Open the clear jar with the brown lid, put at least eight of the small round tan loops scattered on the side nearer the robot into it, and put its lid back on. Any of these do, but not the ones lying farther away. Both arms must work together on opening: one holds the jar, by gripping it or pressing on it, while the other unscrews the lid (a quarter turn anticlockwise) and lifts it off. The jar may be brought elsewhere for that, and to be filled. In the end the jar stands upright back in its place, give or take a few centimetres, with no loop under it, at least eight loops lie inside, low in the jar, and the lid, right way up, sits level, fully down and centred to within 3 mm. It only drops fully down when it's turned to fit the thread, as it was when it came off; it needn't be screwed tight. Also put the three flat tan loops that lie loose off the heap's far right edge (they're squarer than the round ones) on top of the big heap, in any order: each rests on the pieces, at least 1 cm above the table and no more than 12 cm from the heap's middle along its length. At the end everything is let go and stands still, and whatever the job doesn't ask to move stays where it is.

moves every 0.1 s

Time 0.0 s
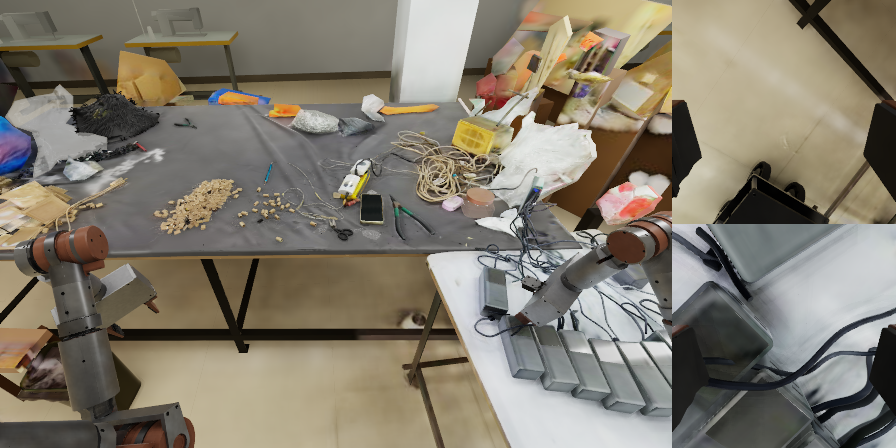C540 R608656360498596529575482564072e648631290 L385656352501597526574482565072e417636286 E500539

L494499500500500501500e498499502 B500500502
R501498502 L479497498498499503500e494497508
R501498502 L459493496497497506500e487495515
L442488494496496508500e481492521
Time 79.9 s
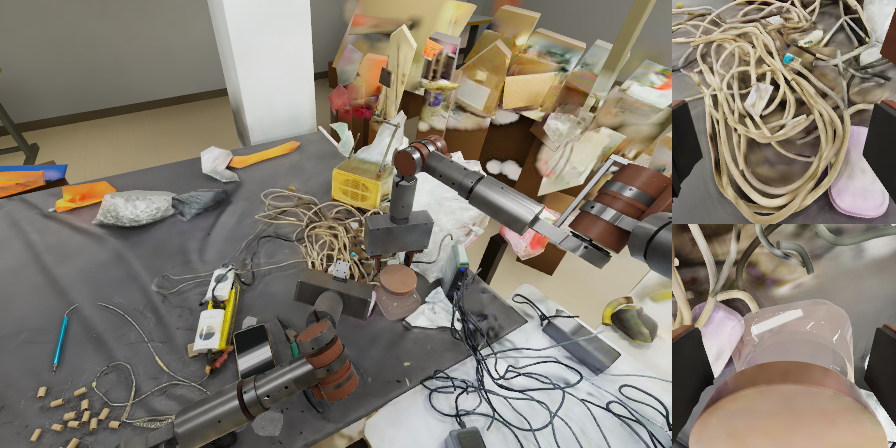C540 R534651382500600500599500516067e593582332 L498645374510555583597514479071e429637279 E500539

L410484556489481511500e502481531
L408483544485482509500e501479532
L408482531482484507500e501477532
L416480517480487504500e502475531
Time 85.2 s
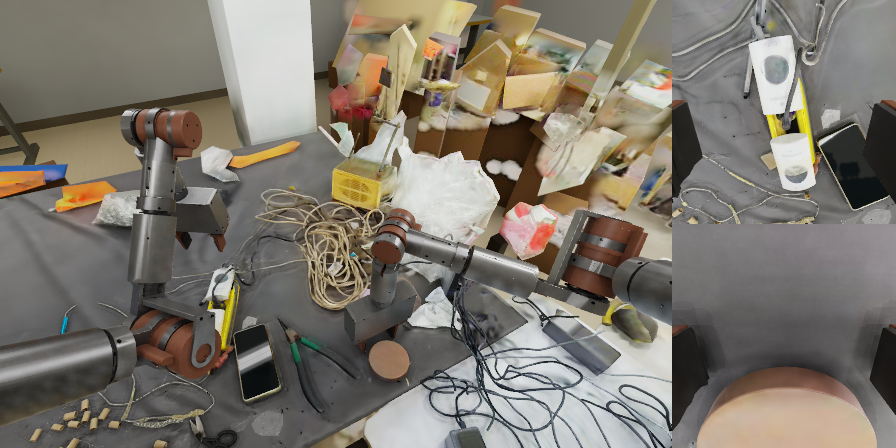C540 R522671344500600500589500546072e597601325 L427623374503599514599499488071e431606311 E500539

R499488500
R499486501
R500490501
R500496500
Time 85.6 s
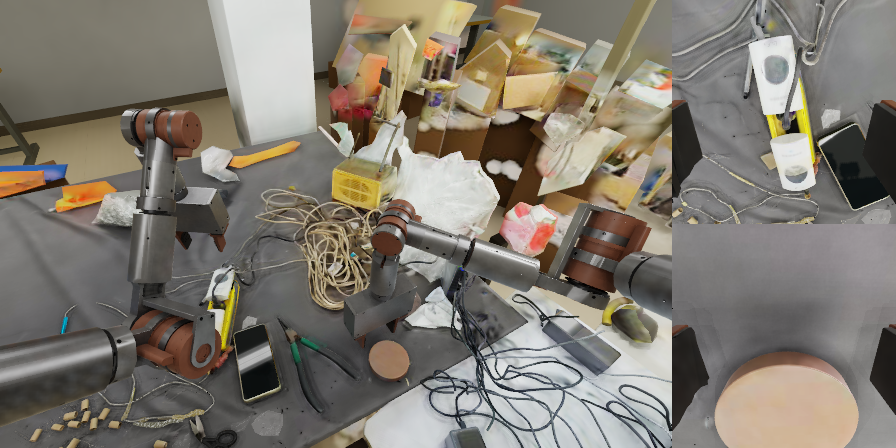C540 R521666344500600500589500546072e596599326 L427623374503599514599499488071e431606311 E500539

hold
hold
hold
R503477498499501500500e503491505
R512429493499501501500e512470514
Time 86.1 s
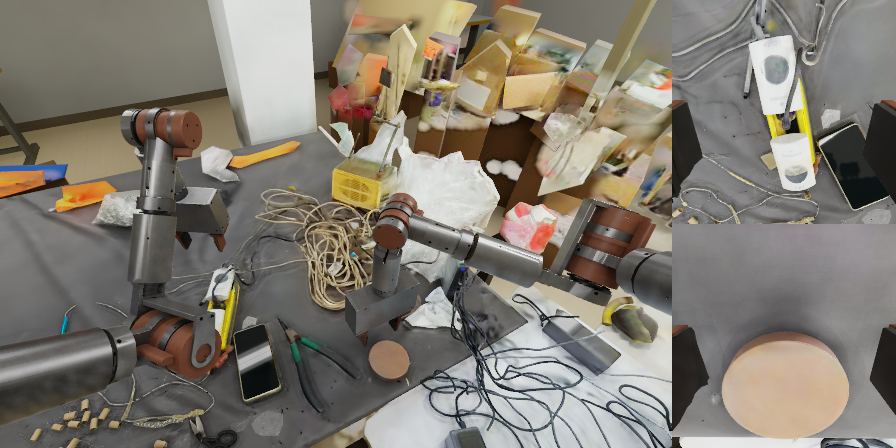C540 R523657342500600498589500545072e597596328 L427623374503599514599499488071e431606311 E500539

R523397488e520454519
R523418490502499500500e516461514
R512465497e507482506
R502494501
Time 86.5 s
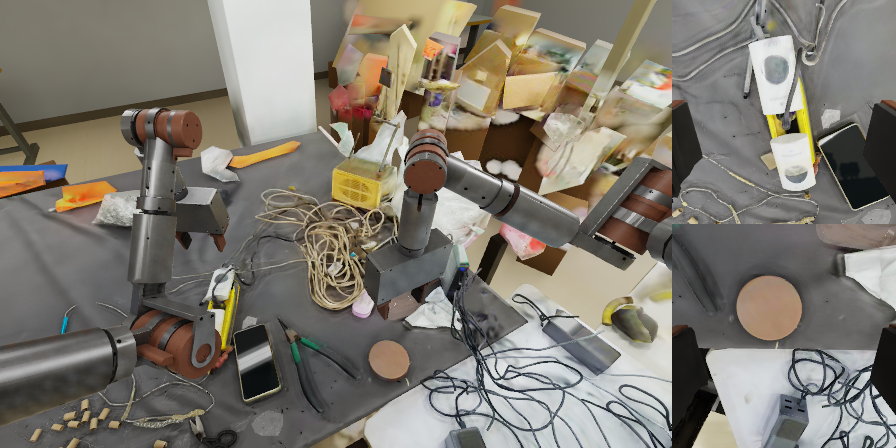C540 R530631339500600500589500546072e602583333 L427623374503599514599499488071e431606311 E500539

hold
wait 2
L494501500e498501501
L477502502500498500500e493502502
L456504502500495500500e487503504
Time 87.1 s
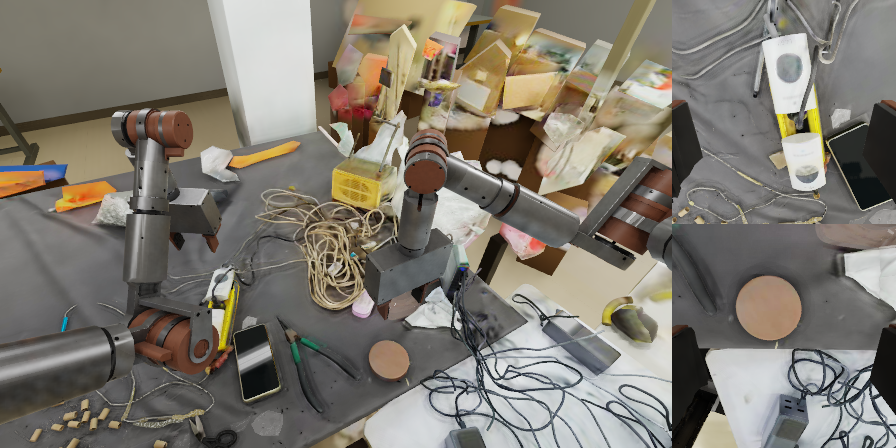C540 R530631339500600500589500546072e602583333 L420624374503599514600499490071e429607311 E500539

L437507499500493501500e482504505
L421509494500491501500e477505506
L409510484500489501500e473505507
L404512472499488502500e471504507
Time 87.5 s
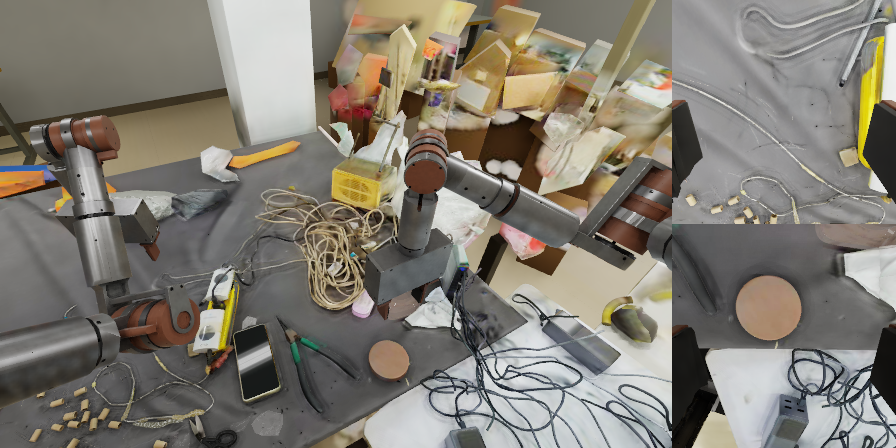C540 R530631339500600500589500546072e602583333 L384628368498599514600501503071e419608314 E500539

L404513461497487501500e469503507
L409513449496486500500e468501507
L419513440496486500500e470500505
L433513435496487499500e473500504
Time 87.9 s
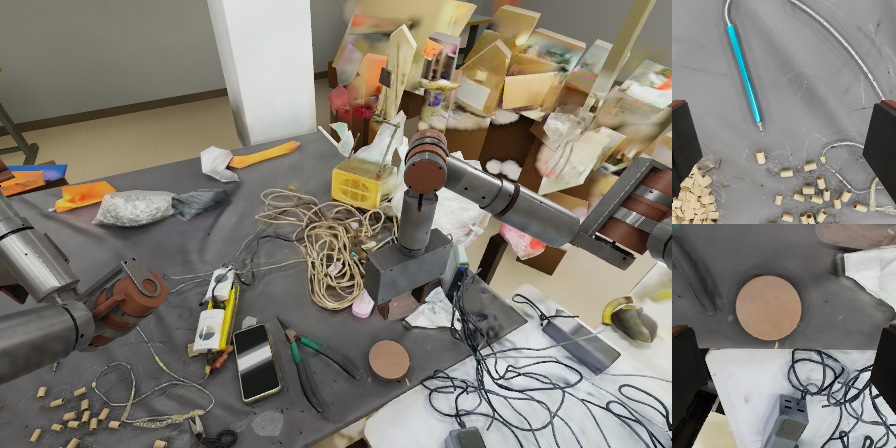C540 R530631339500600500589500546072e602583333 L347634344496600507597503522071e406609316 E500539

L446513434496488498500e474499503
L461512439496489497500e477498503
L475510449496491497500e482498502
L485507462497494498500e487498501
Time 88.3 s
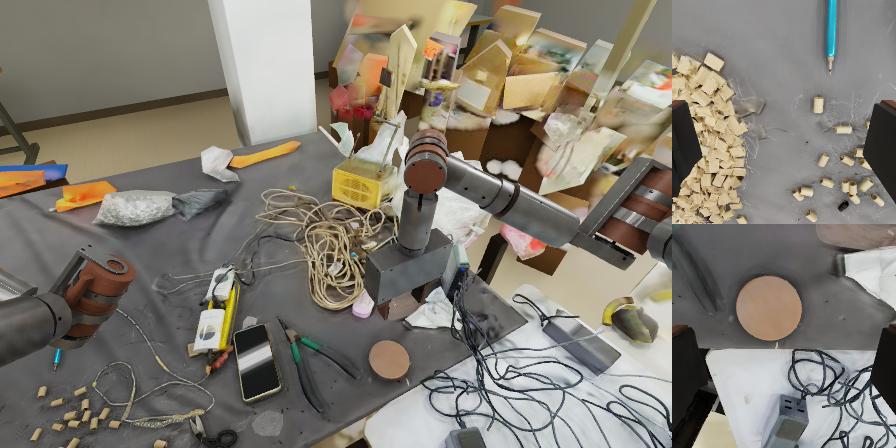C540 R530631339500600500589500546072e602583333 L332638320499600501593501536071e397608317 E500539

L493504478499497498500e492499501
L497501492e496499501
hold
hold
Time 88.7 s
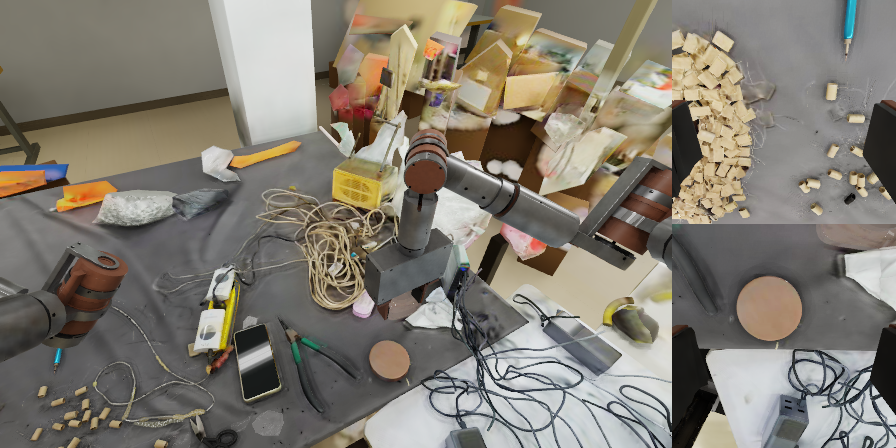C540 R530631339500600500589500546072e603583332 L331639316500600501593500538071e396608317 E500539

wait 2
B497497496
B492495493
B488493490
B485491488
B484490487
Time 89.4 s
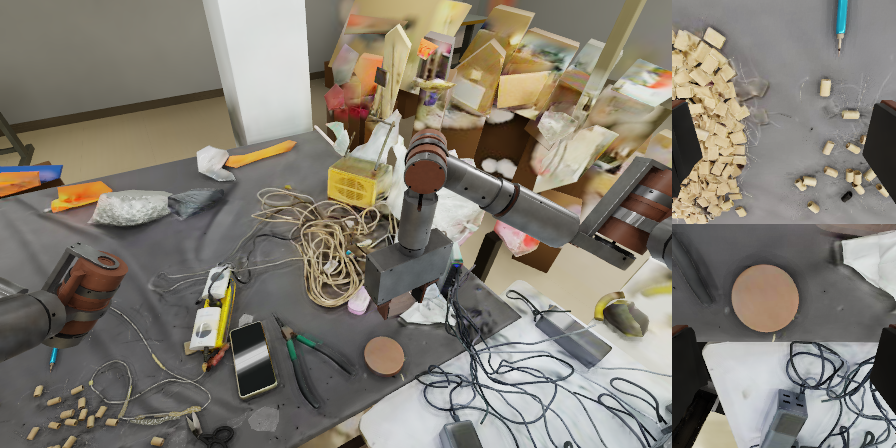C541 R531632341500600500589500546072e603584334 L331639318500600501593500537071e396608319 E500539

B483490487
B483490486
B483490486
B483491486
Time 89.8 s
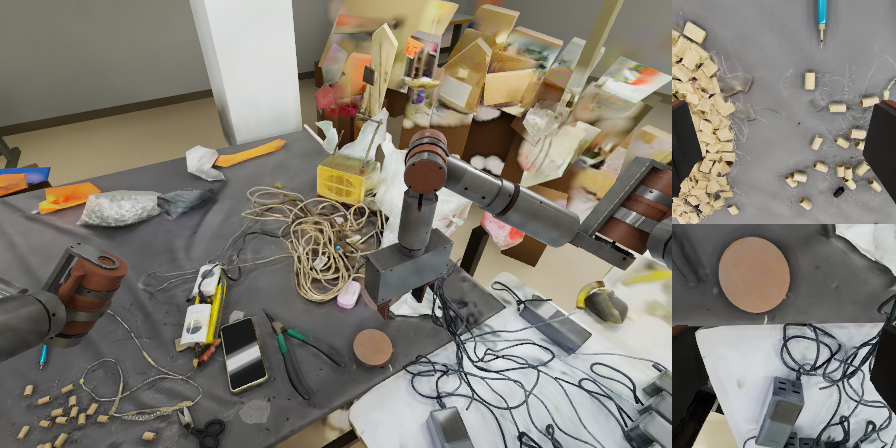C541 R528632342500600500589500545072e601584335 L329640320500600501593500537071e393609321 E500539

B484491486
B484491486
B484490487
B483490486
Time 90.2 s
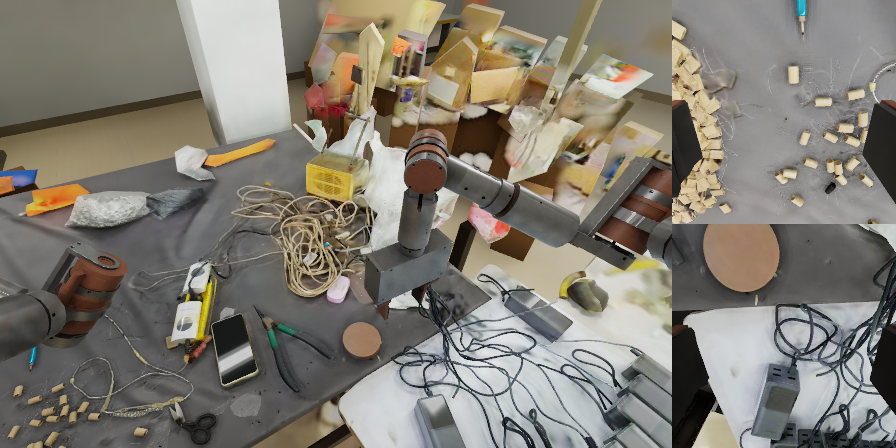C540 R530626346500600500589500545072e602578339 L330634324500600501593500537071e395603325 E500539

B483490486
B483490486
B483491486
B483491486
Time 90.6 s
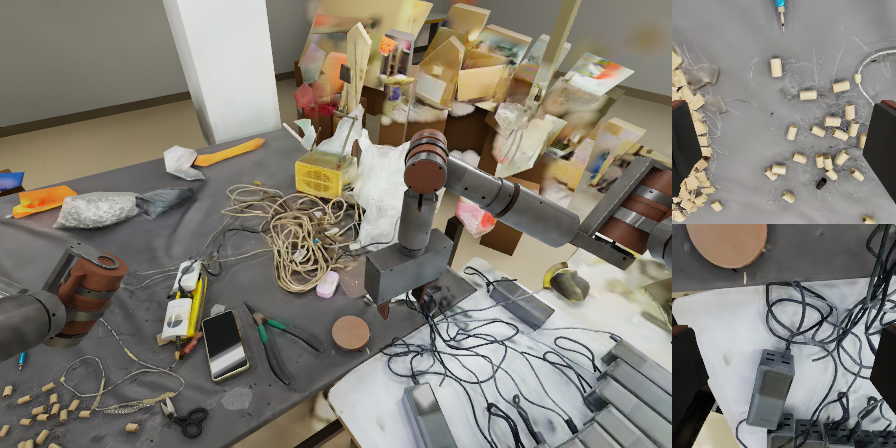C540 R528632343500600500589500545072e600584336 L328639322500600501593500537071e393609322 E500539

B483491486
B483491487
B483491487
B483492486
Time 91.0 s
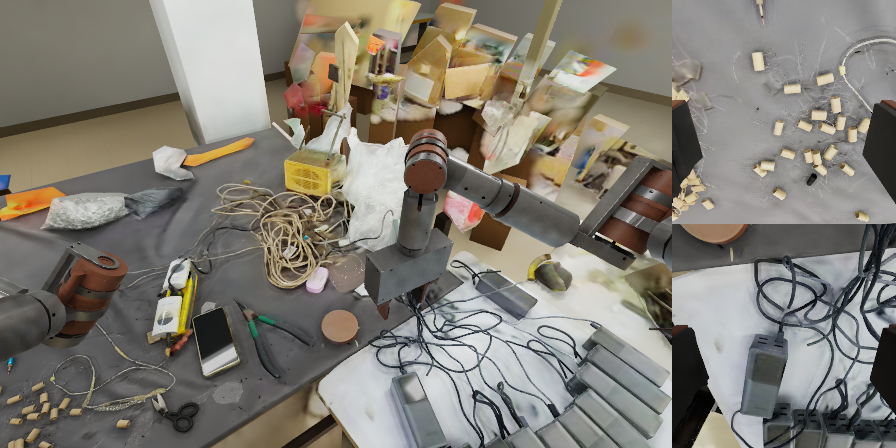C541 R529632340500600500589500545072e601584333 L329639318500600501593500537071e394608319 E500539

B483492486
B482492486
B482492486
B482492486
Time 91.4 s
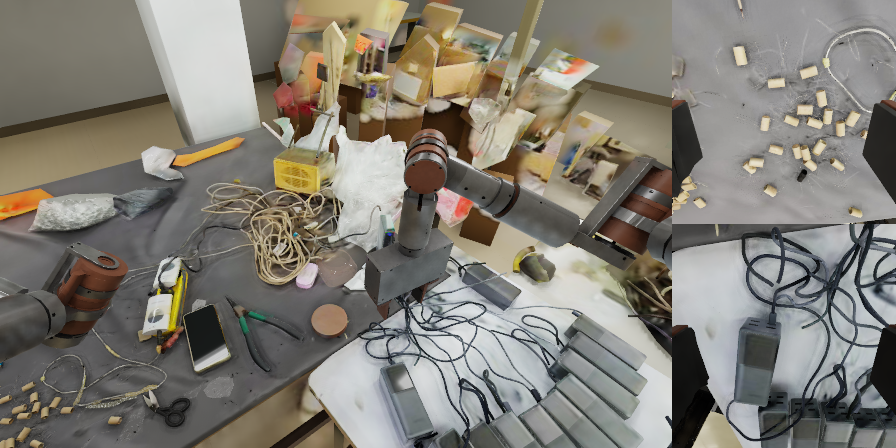C541 R527631341500600500589500545072e599583334 L327638320500600501593500536071e392607321 E500539

B482492486
B483492486
B483492486
B483492487
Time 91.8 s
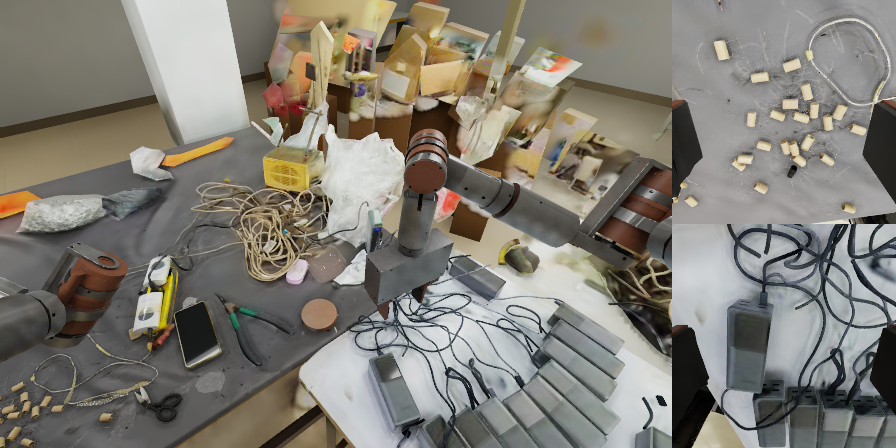C540 R531632344500600500589500546072e603584337 L332639319500600501592500538071e396609321 E500539

B483492487
B487494490
B491496493
B495498496
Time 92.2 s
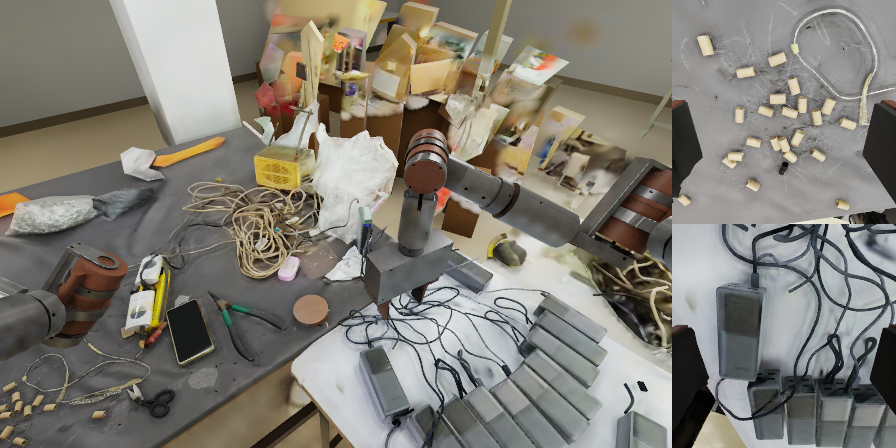C540 R526628341500600500589500545072e598580334 L327636320500600501593500537071e391605321 E500539

hold
hold
hold
hold
L500500500500500500460
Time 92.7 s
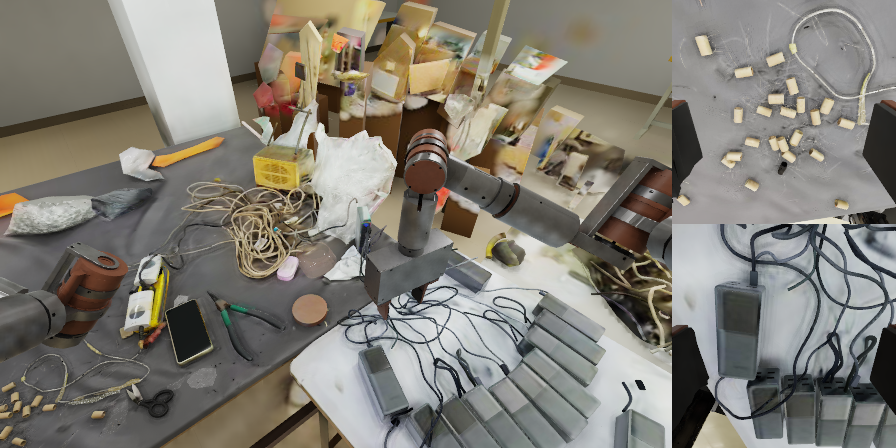C540 R530631342500600500589500545072e602583335 L330639321500600501593500537061e395607321 E500539

L500499500500500500460
L500499500500500500469e506492504
L500500500500500500484e506493504
L502500501500500500494
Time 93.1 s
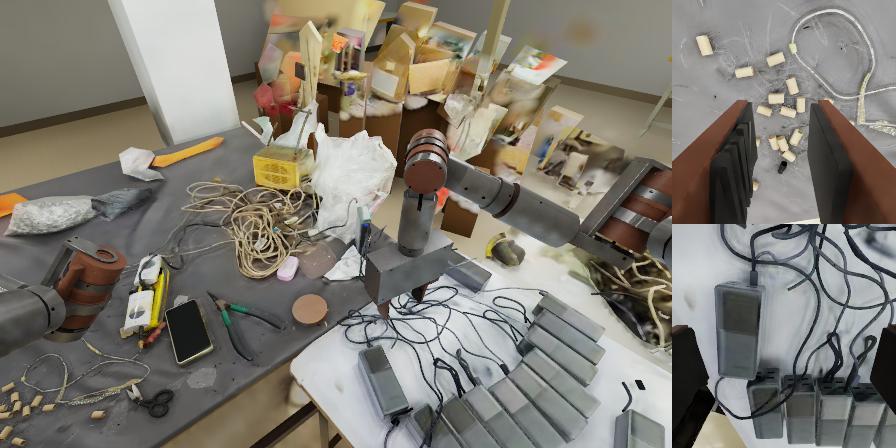C540 R530631342500600500589500545072e602583335 L330638321500600501593500537021e395606322 E500539

hold
hold
hold
L498507497500501500500e499506497
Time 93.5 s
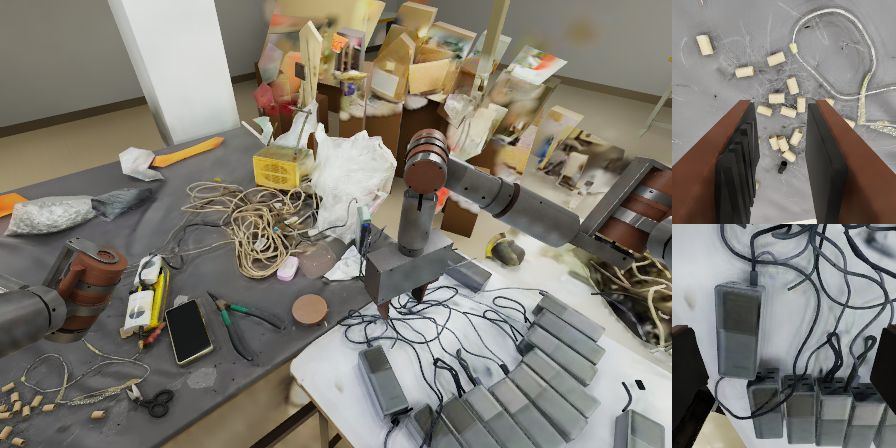C540 R530631342500600500589500545072e602583335 L330639320500600501593500537020e395608321 E500539

L493525488500504500500e493523485
L486543476499507500500e488541470
L482552466499508500500e483550459
L481549461499508500500e482548454
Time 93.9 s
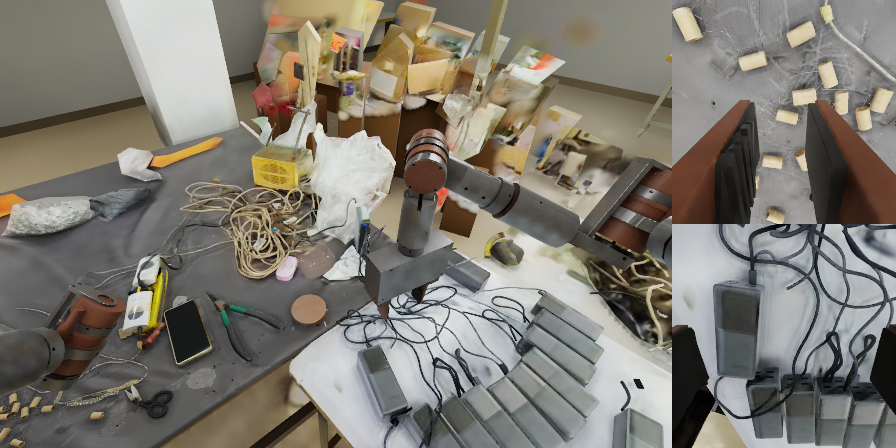C540 R530631342500600500589500545072e602583335 L325654312500600501596499527020e391621311 E500539

L483539463499507500500e484539457
L489523474499504501500e490523471
L496508488e497508489
L499501497
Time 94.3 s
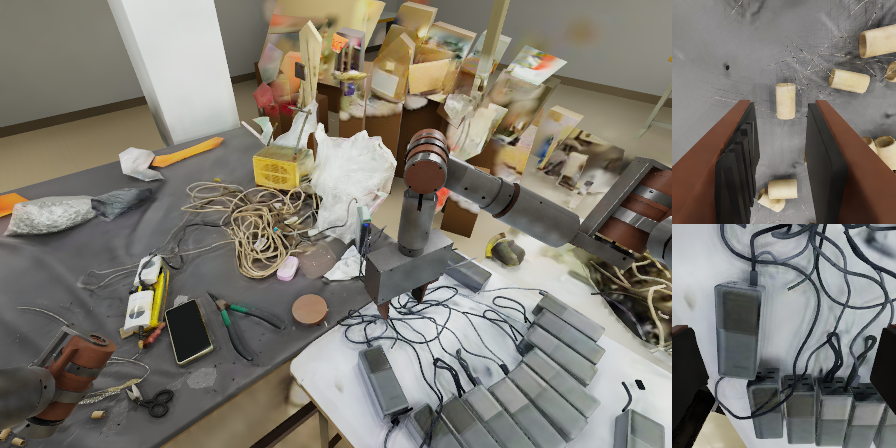C540 R530631342500600500589500545072e602583335 L320665302500600500598500521020e387632298 E500539

hold
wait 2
L500504501e502501499
L501512502e505503496
L501513502e506503496
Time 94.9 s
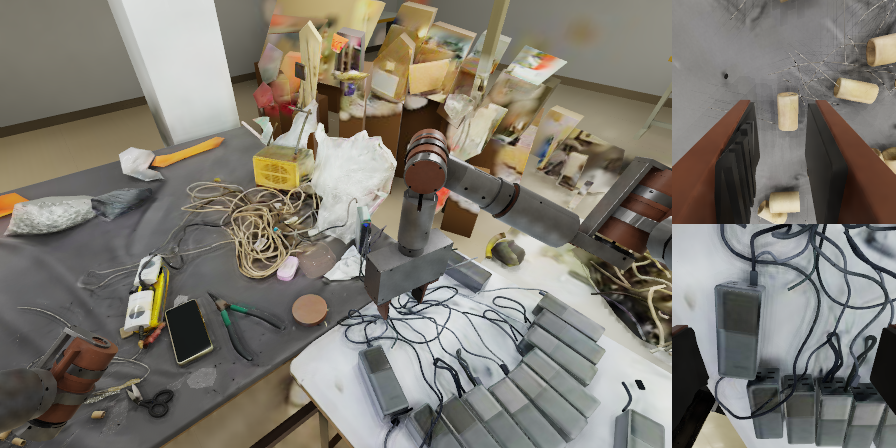C540 R530631342500600500589500545072e602583335 L320667302499600500598501521020e388632298 E500539

L501506501e502501498
hold
hold
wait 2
L500502499
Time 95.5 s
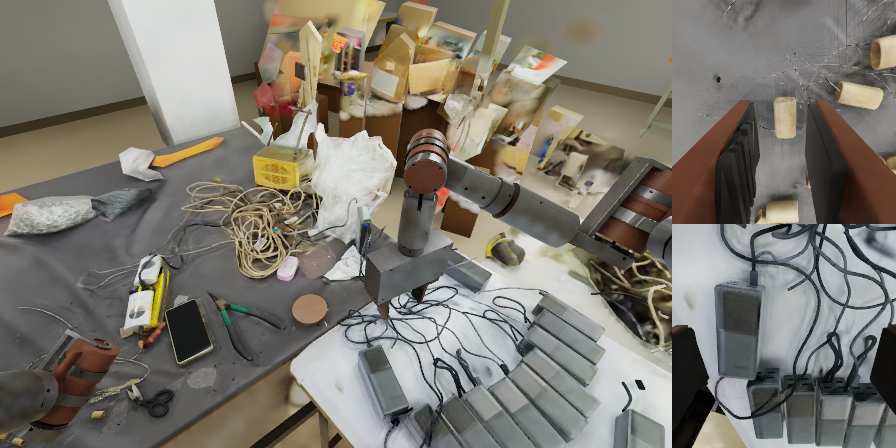C540 R530631342500600500589500545072e602583335 L320669302499600500598501521020e389633297 E500539

L501505499
L501506499
L501507499
L501506500e505497504
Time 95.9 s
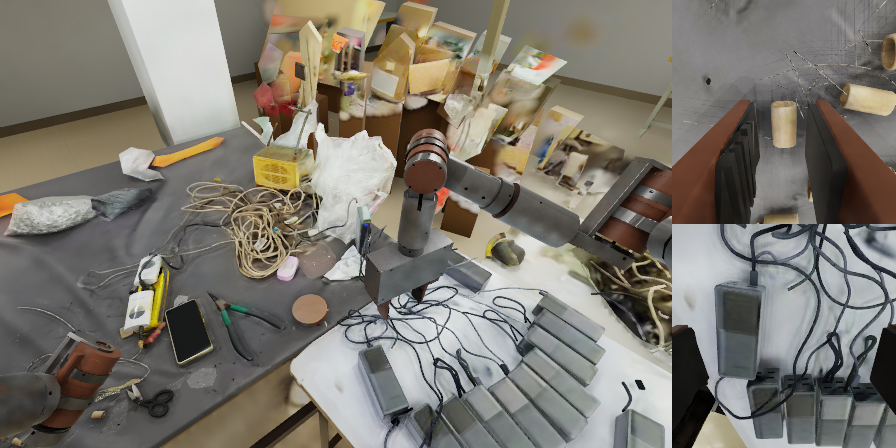C540 R530631342500600500589500545072e602583335 L321671302499600500598501521020e390633296 E500539

L501504500e504496506
L501501501501500499480
L500500500500500500480
L501501500500500499490
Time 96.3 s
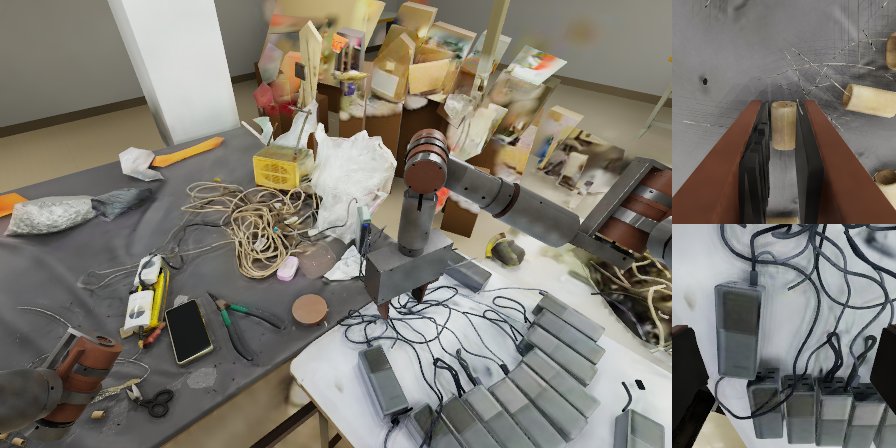C540 R530631342500600500589500545072e602583335 L321672302499600500598501521010e391633298 E500539

L501499500500500499490
L500500500500500500490
L500494500
L500488500
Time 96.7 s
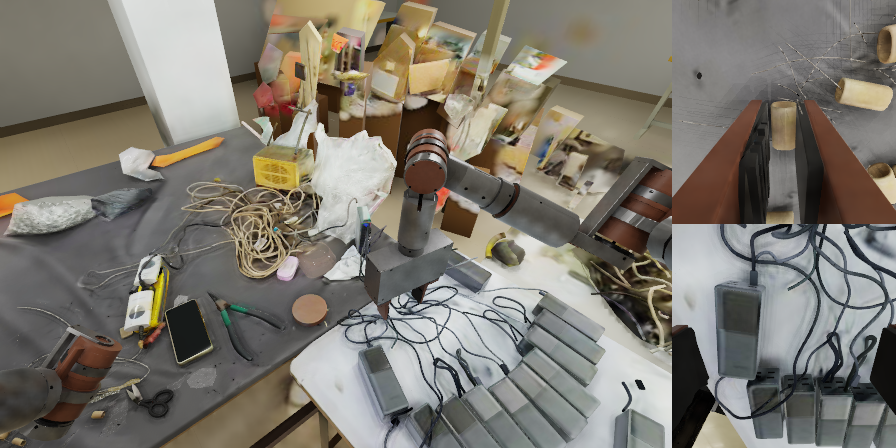C540 R530631342500600500589500545072e602583335 L321670302500600500598500521010e390632298 E500539

L500486500
L500486500
L499486501e499489513
L499492501e501491511
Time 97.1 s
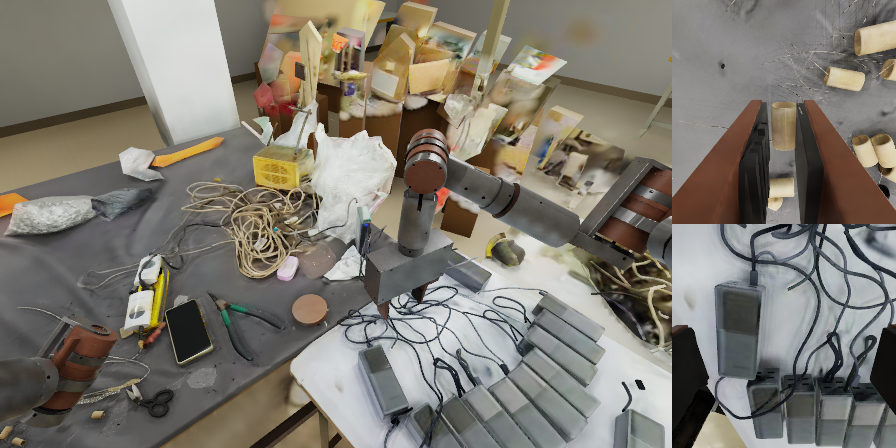C540 R530631342500600500589500545072e602583335 L321665302500600500598500521010e389630301 E500539

L500498501
hold
hold
L503499506500501500490e503499501
L510496523501503500490e507497504
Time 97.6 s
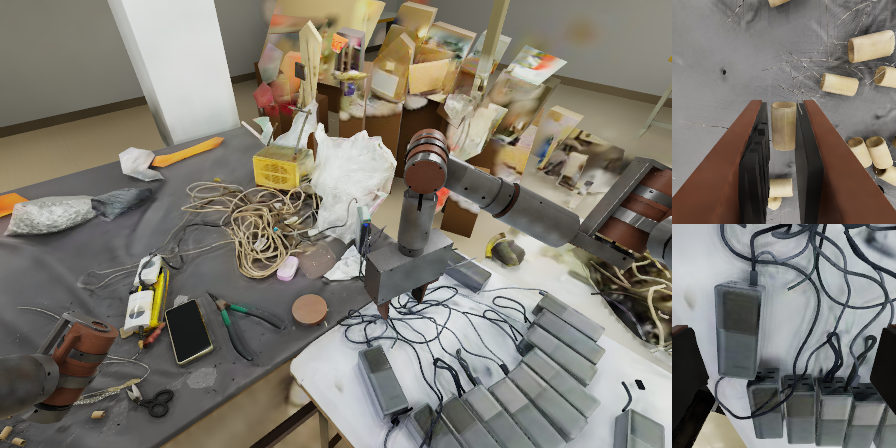C540 R530631342500600500589500545072e602583335 L322664304500600500598500520010e390628303 E500539

L520491543502506499490e513494508
L531484559503509498490e517490512
L542477571504511499490e522487514
L553471576504513500490e526484515
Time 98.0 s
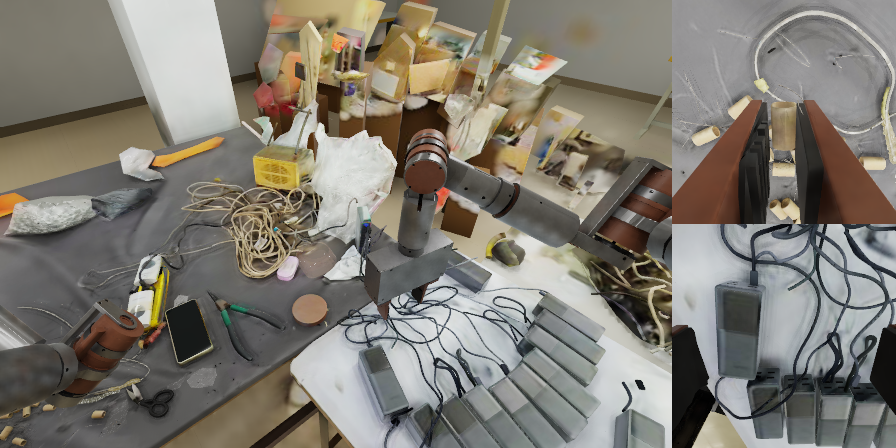C540 R530631342500600500589500545072e602583335 L337656331502600505600498507010e398624308 E500539

L562465576504514500490e528481516
L567461570504513500490e528479516
L569458561504512502490e528479514
L567458550505511502490e527480512
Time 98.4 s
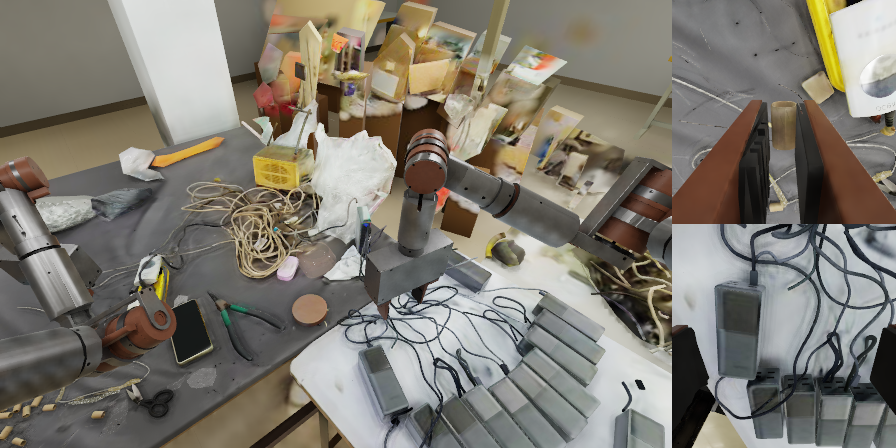C540 R530631342500600500589500545072e602583335 L365639360502599511599499488010e409616314 E500539

L558463537504509502490e523482509
L544470525503507502490e517486507
L525482514502504502490e510492503
L509493505e504497501
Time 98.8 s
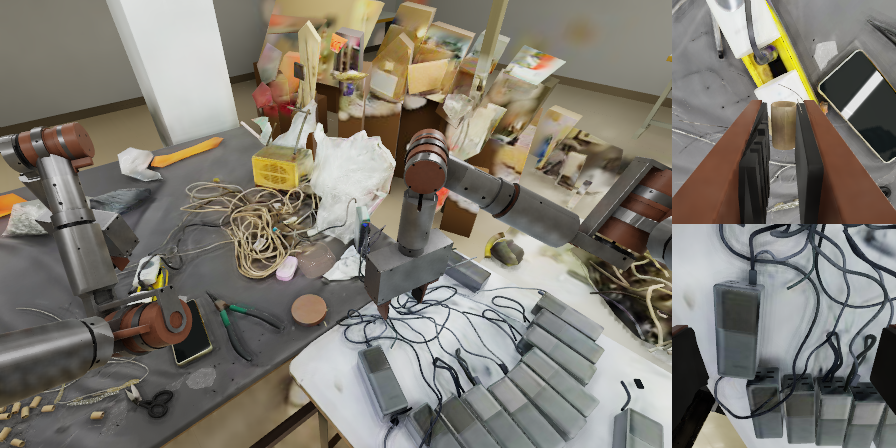C540 R530631342500600500589500545072e602583335 L381629370500599514598502480010e415611317 E500539

L502499501
hold
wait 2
L502499504501500500490e500500500
L510497516503502502490e501499500
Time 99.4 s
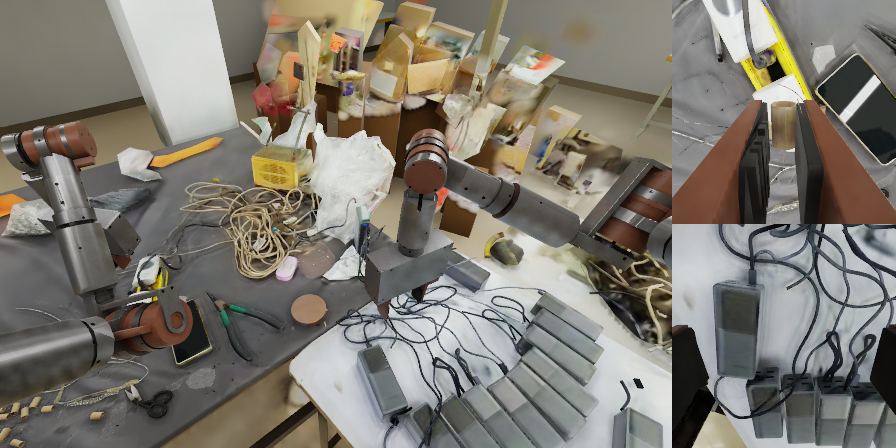C540 R530631342500600500589500545072e602583335 L382628372500599515598504479010e416610317 E500539

L522495531505504505490e502499501
L536494544508505506490e503498501
L551494550509507505490e505497501
L567496550509508505490e506496502
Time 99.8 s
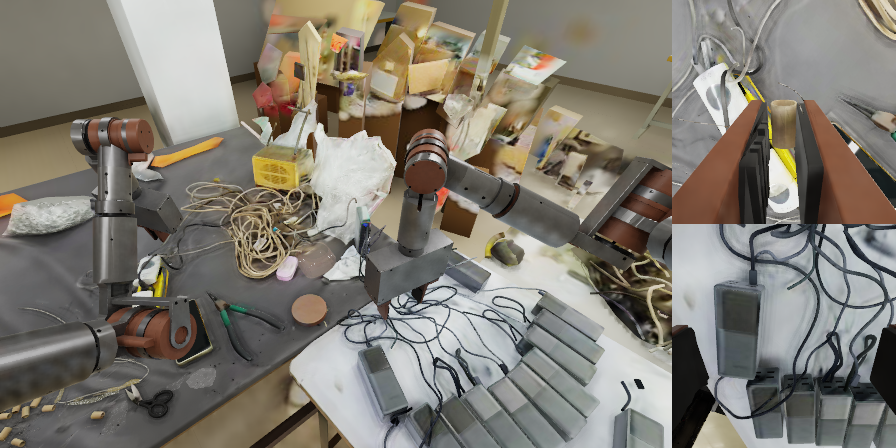C540 R530631342500600500589500545072e602583335 L397626389494596526596513474010e417609318 E500539

L581501546510508504490e507497501
L592507538510509502490e509497501
L598514526508509500490e510496501
L598521514506508498490e510495501
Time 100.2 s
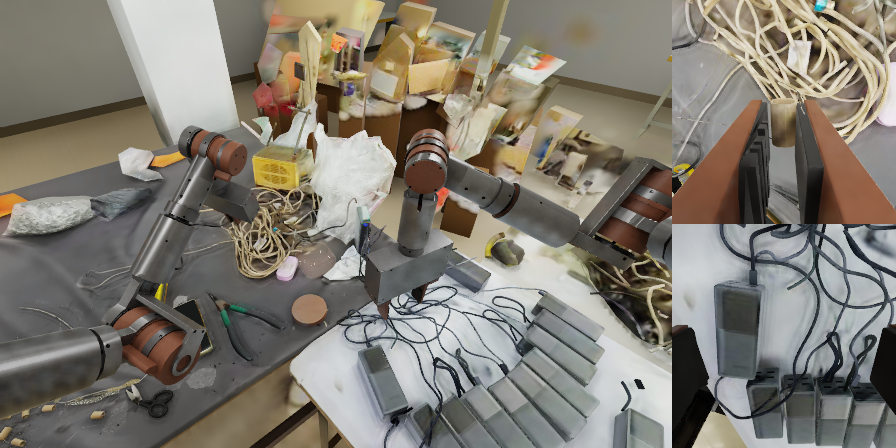C540 R530631342500600500589500545072e602583335 L436628407496591541592519466010e421608318 E500539

L592527502504506497490e510495500
L581531492502505497490e510496500
L568531487500504498490e510496499
L553529486500502498490e509496499
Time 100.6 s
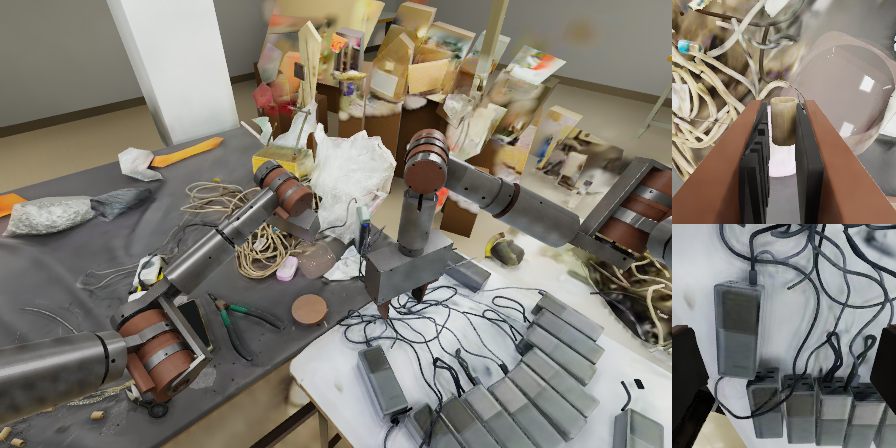C540 R530631342500600500589500545072e602583335 L472641406504590544590516460010e425606318 E500539

L537522488500501498490e506499499
L520512493e504499499
L506505497e501500500
hold
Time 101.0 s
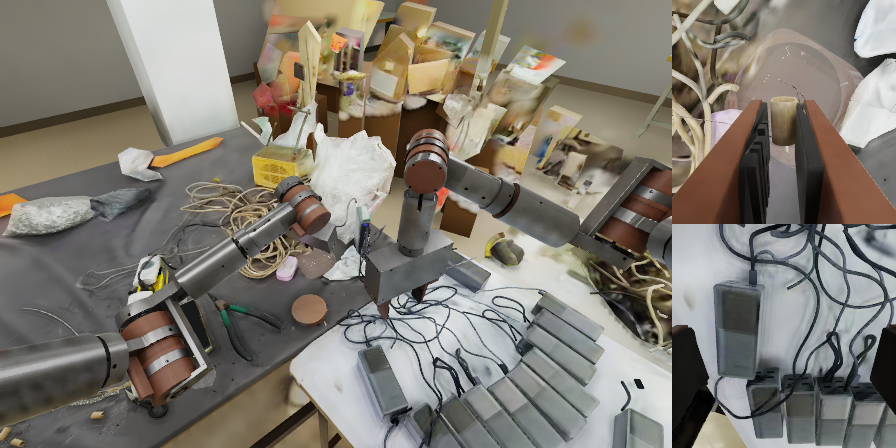C540 R530631342500600500589500545072e602583335 L483647402506590544590514459010e427606318 E500539

hold
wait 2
L501505503
L501510506
L501512506
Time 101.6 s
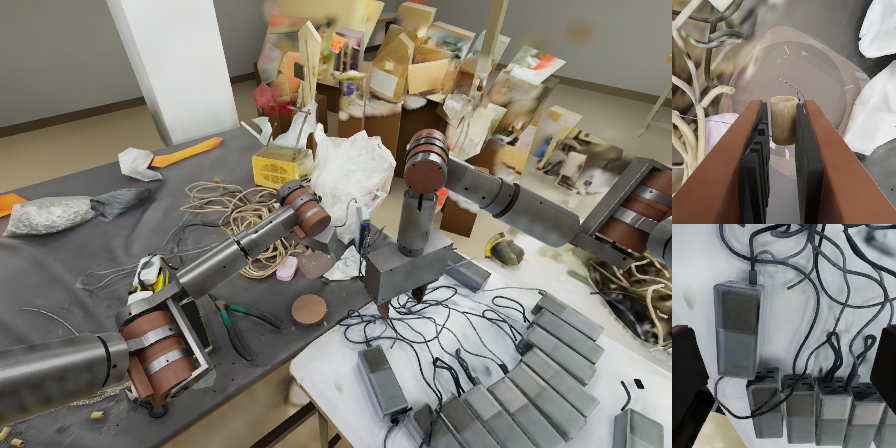C540 R530631342500600500589500545072e602583335 L483651404506590544590514459010e427605318 E500539

L501512506e491492509
L501510505e489491511
L500510506
L499512507
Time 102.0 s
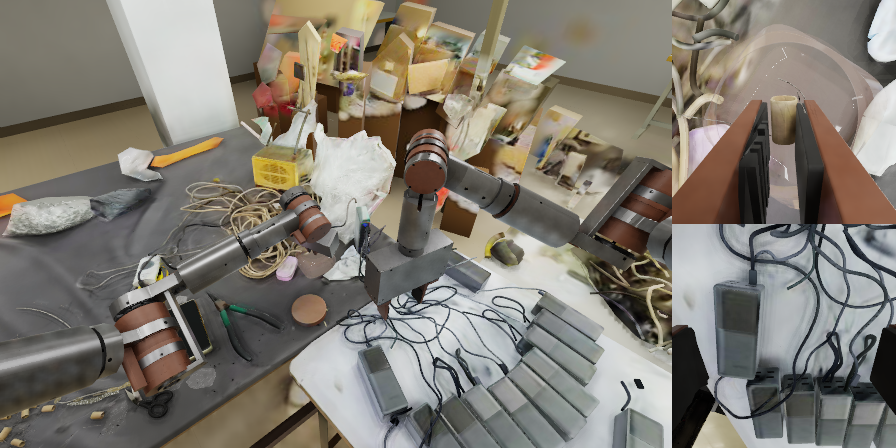C540 R530631342500600500589500545072e602583335 L484656406506590544590514459010e425602321 E500539

L500512506
L501512505e497492506
L501512506e496491507
L499511507
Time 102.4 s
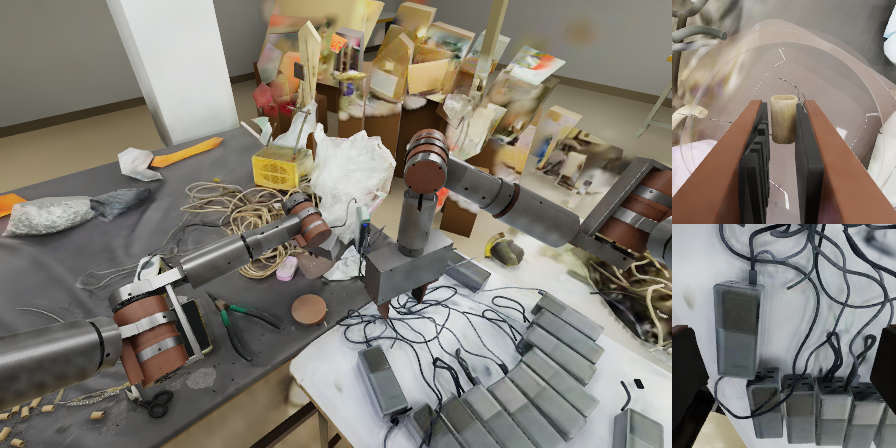C540 R530631342500600500589500545072e602583335 L484661409506590544590514459010e425600322 E500539

L500511506
L501510504
L500505502500500500514
L500501501500500500506e497496503
